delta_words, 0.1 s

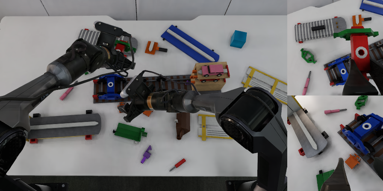R -65 772 294, -69 69 24, 51 21 84, 59. L -97 649 398, 16 86 49, 94 2 -33, 26. Camera 845, -1 92 38, 100 1 0

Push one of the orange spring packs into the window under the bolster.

R left 9 down 7 near 12 tipnear 6 cw 17 tipright 8 close 1 L left 1 up 1 tipaway 0 close 26
